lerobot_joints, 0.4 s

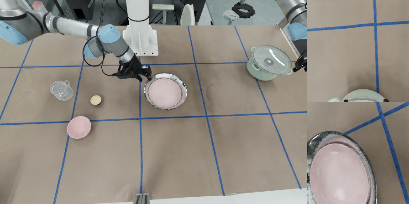R joints 27 -52 93 -60 107 96, 415 29 136, 14 46 -88, -24 -84 -48, 55. L joints -89 -86 -100 -82 -131 4, 446 834 234, -6 9 -99, -6 -99 -9, 54. Camera 857 24 807, -41 6 -91, 6 100 3
{"right_j1.pos": 26.8, "right_j2.pos": -52.0, "right_j3.pos": 93.5, "right_j4.pos": -59.9, "right_j5.pos": 106.7, "right_j6.pos": 95.7, "right_grip.pos": 63, "left_j1.pos": -89.1, "left_j2.pos": -85.9, "left_j3.pos": -99.5, "left_j4.pos": -82.1, "left_j5.pos": -130.8, "left_j6.pos": 4.2, "left_grip.pos": 62}

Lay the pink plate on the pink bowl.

{"right_j1.pos": 25.6, "right_j2.pos": -50.7, "right_j3.pos": 92.3, "right_j4.pos": -58.4, "right_j5.pos": 106.0, "right_j6.pos": 96.3, "right_grip.pos": 62, "left_j1.pos": -89.1, "left_j2.pos": -85.9, "left_j3.pos": -99.5, "left_j4.pos": -82.1, "left_j5.pos": -130.8, "left_j6.pos": 4.2, "left_grip.pos": 63}
